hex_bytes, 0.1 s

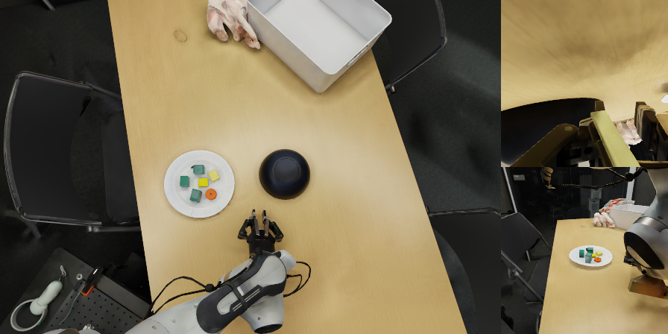R 25 1039 78, -6 55 83, -98 -20 7, 30. Camera 1078, 0 98 22, 100 0 0

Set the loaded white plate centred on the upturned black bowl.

84C8807E78097EC8E6A93
